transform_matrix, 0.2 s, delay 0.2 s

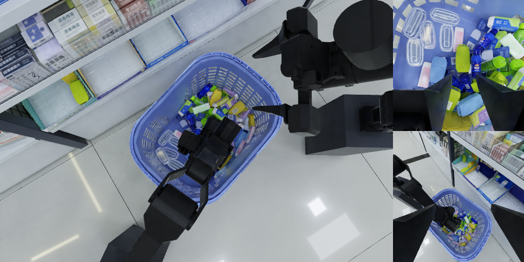R 197 -86 581, 43 63 -65, 83 -55 1, 86. L 199 21 96, 28 1 -96, 51 -85 14, 38. Camera 121 85 1058, 13 -8 -99, -53 -85 0
right matrix: 0.350 0.833 0.428 0.197 0.545 -0.553 0.630 -0.086 0.762 0.013 -0.648 0.581; gripper: 0.086
left matrix: 0.814 0.507 0.283 0.199 0.527 -0.850 0.009 0.021 0.245 0.142 -0.959 0.096; gripper: 0.038

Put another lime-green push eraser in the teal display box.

left matrix: 0.813 0.513 0.276 0.198 0.533 -0.846 0.003 0.019 0.235 0.145 -0.961 0.090; gripper: 0.039
